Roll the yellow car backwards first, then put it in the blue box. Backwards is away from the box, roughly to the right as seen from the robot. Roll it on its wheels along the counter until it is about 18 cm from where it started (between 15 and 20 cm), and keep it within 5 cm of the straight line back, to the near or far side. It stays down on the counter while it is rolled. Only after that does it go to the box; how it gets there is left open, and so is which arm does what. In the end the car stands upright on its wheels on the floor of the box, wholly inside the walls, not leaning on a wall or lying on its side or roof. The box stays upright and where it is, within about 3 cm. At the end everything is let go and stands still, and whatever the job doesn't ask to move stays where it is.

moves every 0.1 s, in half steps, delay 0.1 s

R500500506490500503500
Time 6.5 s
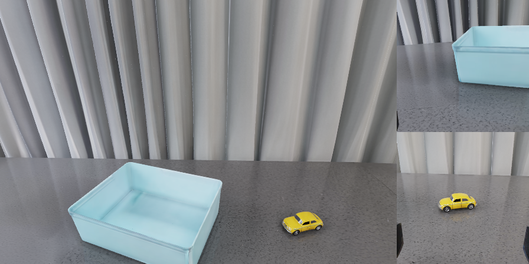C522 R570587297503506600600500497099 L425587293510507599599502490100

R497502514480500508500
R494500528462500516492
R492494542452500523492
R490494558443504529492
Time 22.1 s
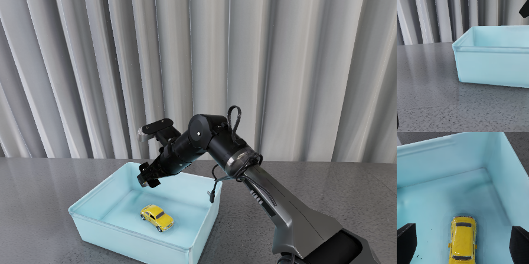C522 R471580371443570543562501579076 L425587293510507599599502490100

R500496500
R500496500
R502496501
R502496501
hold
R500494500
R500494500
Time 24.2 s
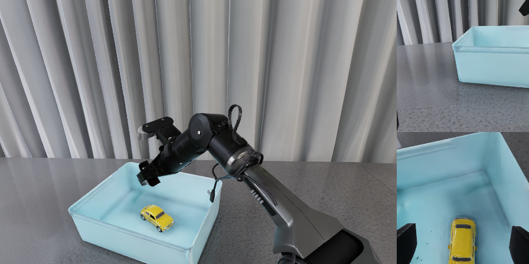C522 R471578371443569544562501579076 L425587293510507599599502490100

done
